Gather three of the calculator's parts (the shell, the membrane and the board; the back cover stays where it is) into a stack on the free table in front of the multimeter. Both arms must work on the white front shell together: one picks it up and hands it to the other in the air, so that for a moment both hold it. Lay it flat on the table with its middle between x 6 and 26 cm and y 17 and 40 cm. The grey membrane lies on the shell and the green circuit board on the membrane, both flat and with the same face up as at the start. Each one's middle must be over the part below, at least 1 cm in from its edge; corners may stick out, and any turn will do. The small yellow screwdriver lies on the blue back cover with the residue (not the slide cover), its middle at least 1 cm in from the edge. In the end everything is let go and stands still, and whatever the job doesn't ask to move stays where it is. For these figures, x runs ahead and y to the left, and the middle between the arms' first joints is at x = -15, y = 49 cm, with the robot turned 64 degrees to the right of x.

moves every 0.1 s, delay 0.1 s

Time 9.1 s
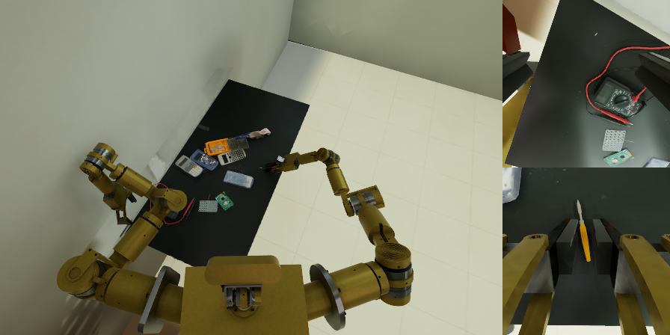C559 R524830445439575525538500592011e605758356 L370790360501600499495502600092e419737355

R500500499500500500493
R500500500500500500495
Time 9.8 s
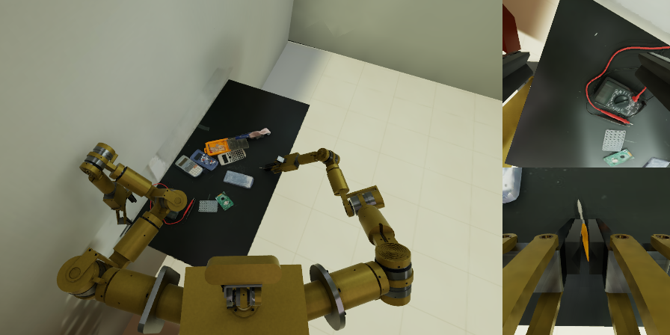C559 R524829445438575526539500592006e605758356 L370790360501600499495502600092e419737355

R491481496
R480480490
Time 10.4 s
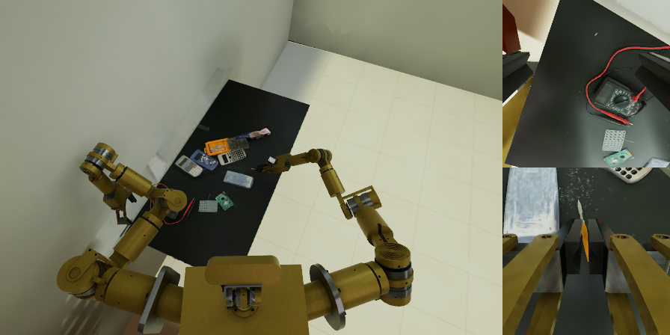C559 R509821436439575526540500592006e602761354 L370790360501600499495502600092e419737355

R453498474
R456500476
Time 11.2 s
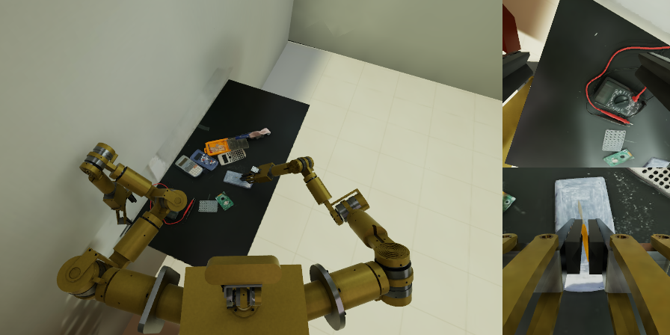C559 R491823425438575526539500592006e593764350 L370790360501600499495502600092e419737355

R500503500
R500506500
R500507499
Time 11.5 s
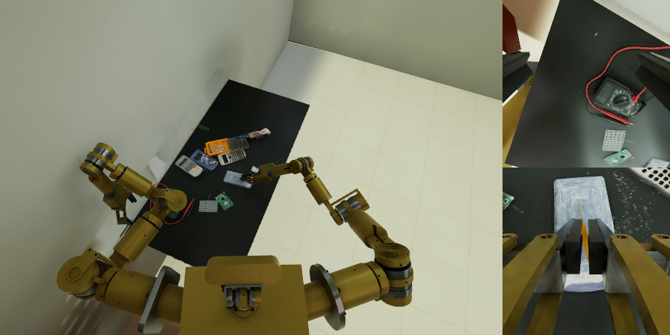C559 R491824425439574526539500592006e593764350 L370790360501600499495502600092e419737355

R499507499
R500505500500500500514
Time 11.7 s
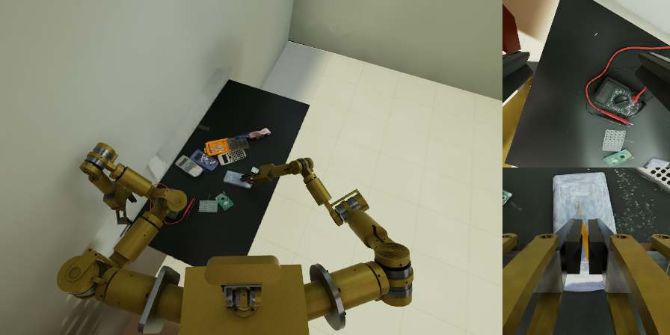C559 R491825425439575526539500592006e592765349 L370790360501600499495502600092e419737355

R500501500500500500505
R500500500500500500515
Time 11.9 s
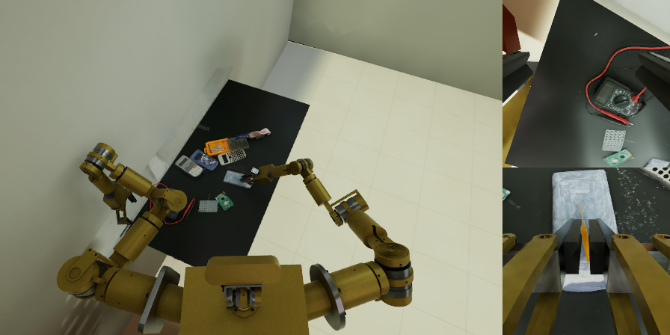C559 R491826425439575526539500592010e592765349 L370790360501600499495502600092e419737355

R500500500500500500510
R500500500500500500508
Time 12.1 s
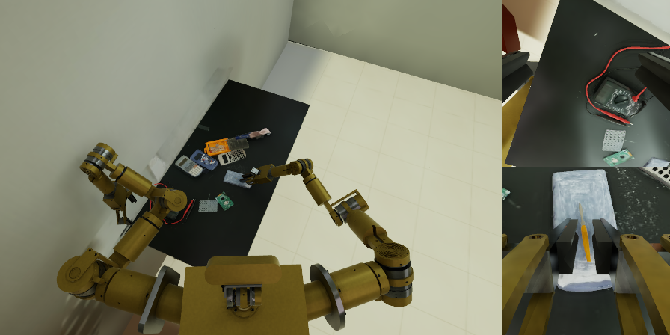C559 R491826425439575526539500592017e592765349 L370790360501600499495502600092e419737355

hold
hold
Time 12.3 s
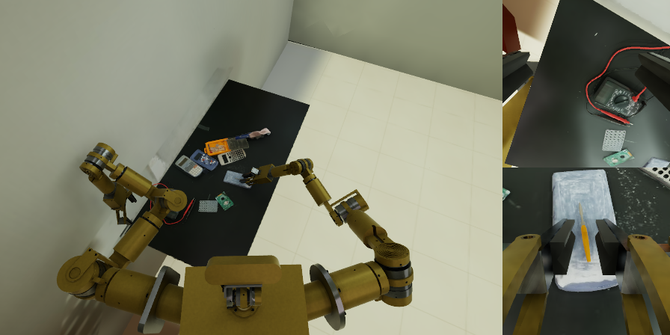C559 R491826425439575526539500592021e592765349 L370790360501600499495502600092e419737355

hold
R500491500 L504501504501503501500
R500483500 L509502509502506501500
R497478494500499500505 L519505519505512502494
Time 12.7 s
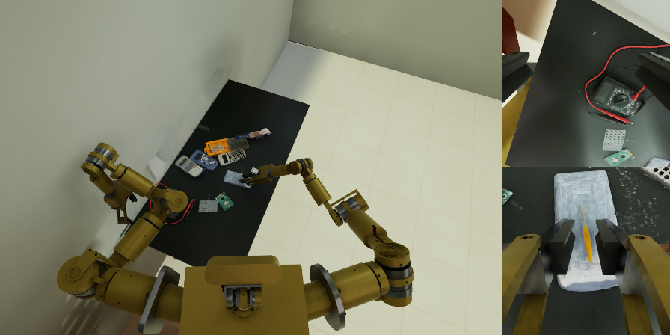C559 R490824425438575526539500592021e592765349 L371790362501600500498500600092e421738354

R495476486500497499505 L527508527508517503494e534504477
R491483474500495497513 L536510533509522504491e517531474
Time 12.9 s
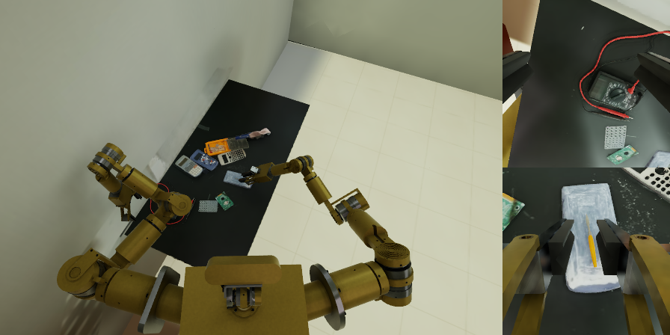C559 R489819423438575524538501593023e593764350 L375791367499600505508495600089e425739351

R487490464500493497511 L542510537509525504495
R486493460500492497516 L535514533508525507493
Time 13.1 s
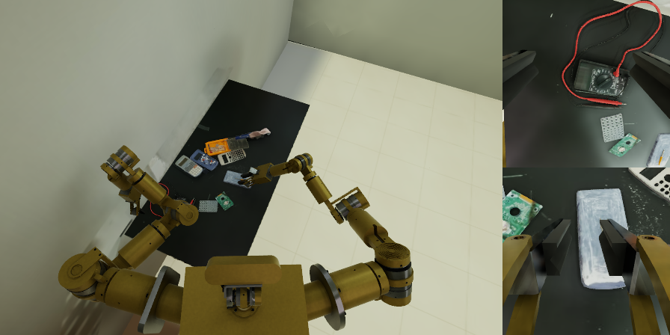C559 R488816417439576522534500594031e593763351 L384793376499599514526487596084e428746345

R485494459500493496511 L534514534509525506495
R484494459500493496517 L536514533509525506492
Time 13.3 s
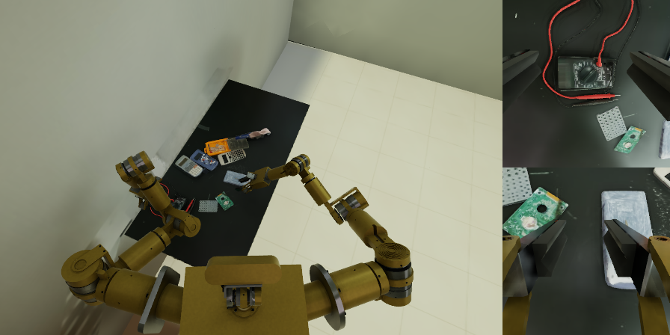C559 R485815408440578518529499596040e592763350 L392795385498598522544481588079e426755341

R484493458500492497512 L537514534509524506495
R484493458499492497517 L537514535509524506493
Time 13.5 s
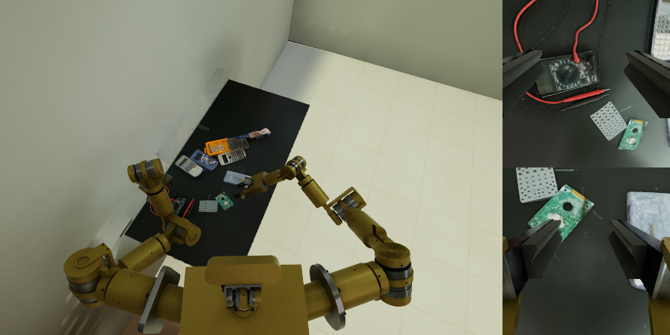C559 R482814398442580515523499597050e590763350 L401797393498595530560477577075e425762336

R484494458499492496511 L537514535510524505495
R483494458500492497516 L539514535509525505492
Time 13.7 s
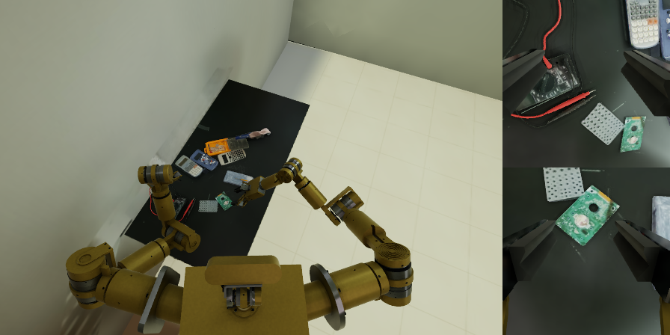C559 R480813389443582511518500598060e588763349 L408800402501593538574474563071e424766332

R482494458500492497511 L538514535509524505495
R483495458499493496517 L539514535510524504493e480517493
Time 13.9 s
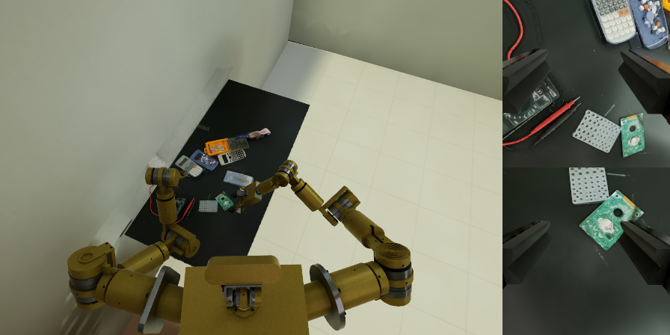C559 R476812380445583507512499599068e584762348 L417802411505590544585473545066e422770329

R482495457499493497512 L539514535509524505495e474516498
R484497461500493498514 L533516535509523506492
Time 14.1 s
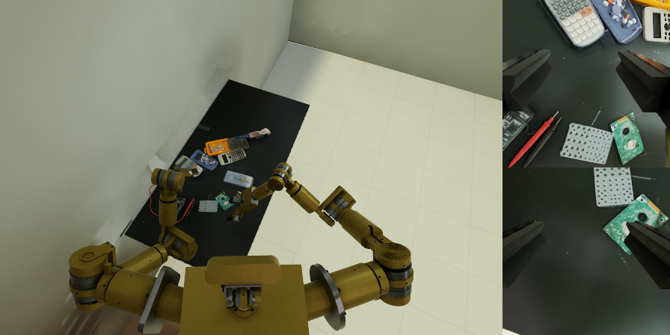C559 R473811371447585504507500600078e580762347 L427804419512586550593472525061e419773328

R486500466500493498509 L536514536510523505495
R492504480500496498506 L537515535510523505493
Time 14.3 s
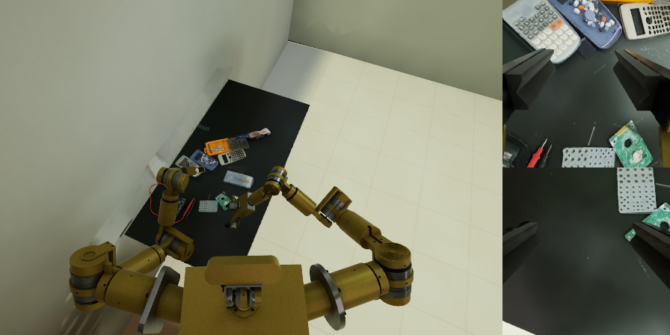C559 R471811363448586501502500600086e577761346 L435807428518582554597475506057e415775328

R496508493 L537515535509523505495e472502513
R499506498 L537514535509523505492e471497518
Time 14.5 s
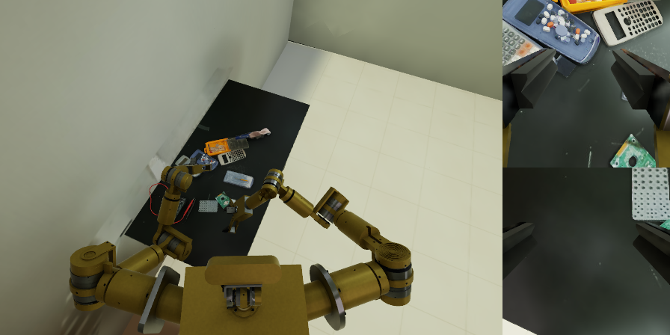C559 R469812360449586500500499600088e575761345 L445809436526578556597479486052e411775329

R500502499 L531514537510523506495
L534514536510523505493
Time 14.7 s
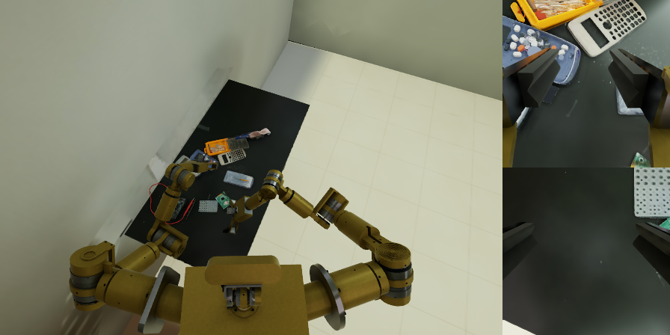C559 R469813359450587500500500600088e575762345 L453813443533575557593485466047e406775333

L535513537510523505495
L530514532508519504494
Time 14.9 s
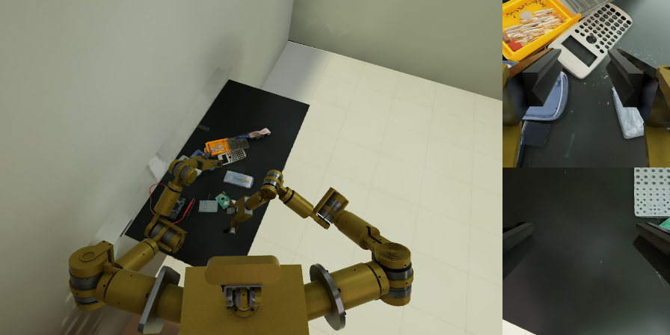C559 R469813359450587500500500600088e575762345 L462816451541572556585492448043e404771337

L524514527507515503500
L513514515504508502500
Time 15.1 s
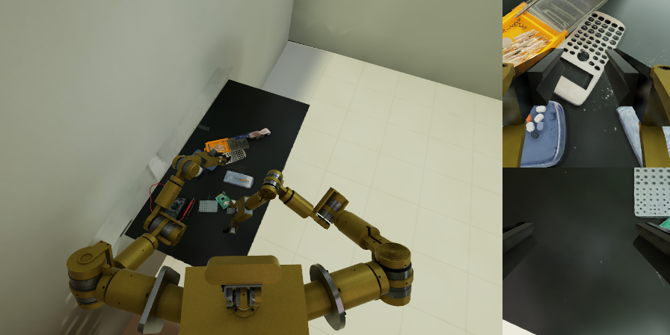C559 R469813359450587500500500600088e575762345 L468819457547570554577498436040e404766342

L501515505
L500512500
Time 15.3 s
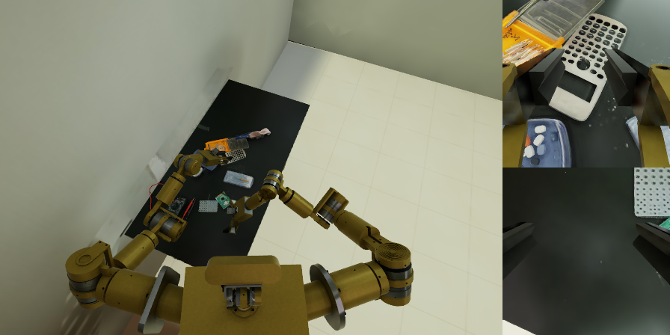C559 R469813359450587500500500600088e575762345 L470822460548569554574500433039e404763344

L500509499
L500504500
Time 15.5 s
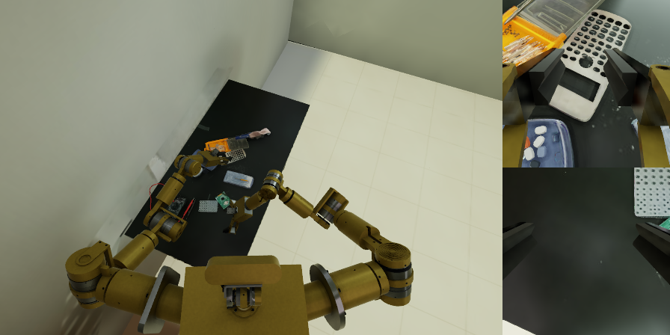C559 R469813359450587500500500600088e575762345 L469824461548569554575500433039e404763344

Le495499502
Le495499502
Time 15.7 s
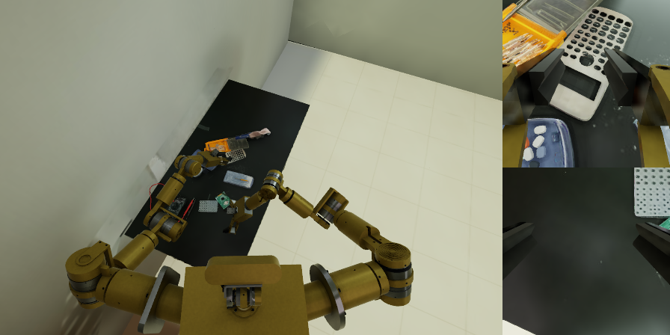C559 R469813359450587500500500600088e575762345 L470825460548569554574500433039e404763344

L498501501
hold
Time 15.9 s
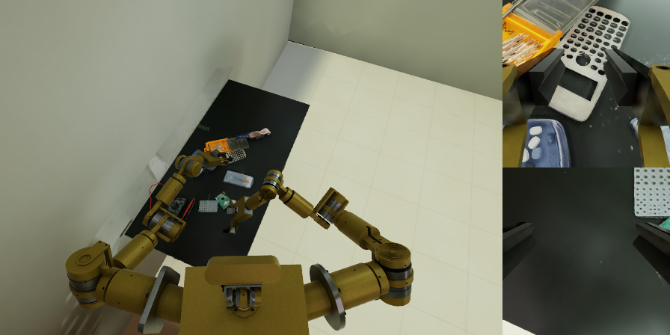C559 R469813359450587500500500600088e575762345 L470825460548569553574500433039e403763344

hold
hold
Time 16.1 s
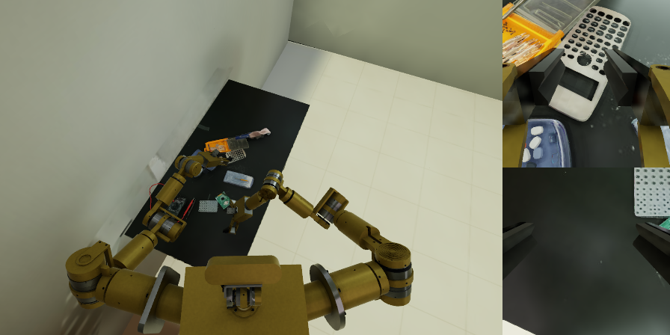C559 R469813359450587500500500600088e575762345 L470825460548569554574500433039e403763344

hold
L498503500
L497507500500501500500
L497508500
